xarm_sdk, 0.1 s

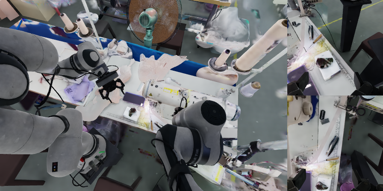R 342 2 240, 3 16 -99, -91 -41 -10, 89. L 302 354 158, -19 -68 -70, -96 26 1, 89. Camera 134 23 920, 34 26 -91, 61 -79 0
right.set_servo_cartesian([341.8, 2.0, 240.4, -174.4, 7.6, -64.9])
right.set_gripper_position(850)
left.set_servo_cartesian([302.2, 353.9, 158.4, 179.5, -45.3, -104.9])
left.set_gripper_position(847)

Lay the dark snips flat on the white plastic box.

right.set_servo_cartesian([342.0, 1.9, 240.4, -174.3, 7.5, -64.9])
left.set_servo_cartesian([303.0, 356.3, 159.8, 179.8, -45.4, -104.7])
left.set_gripper_position(849)
